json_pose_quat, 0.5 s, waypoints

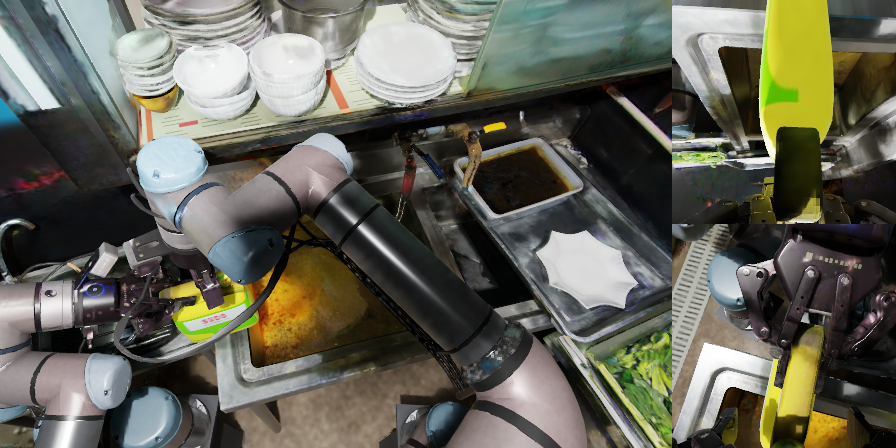R 200 182 440, -4 12 -99, 84 54 3, 87. L 189 216 415, 33 -85 -41, 93 37 0, 30. Camera -88 -48 1087, 55 0 -83, 4 -100 3
{"right": {"position": [0.200, 0.182, 0.440], "rotation": [0.046, -0.480, -0.875, -0.043], "gripper": 0.087}, "left": {"position": [0.189, 0.216, 0.415], "rotation": [0.450, 0.472, 0.693, -0.307], "gripper": 0.030}}

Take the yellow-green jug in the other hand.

{"right": {"position": [0.212, 0.157, 0.451], "rotation": [0.008, -0.136, -0.991, -0.010]}, "left": {"gripper": 0.000}}
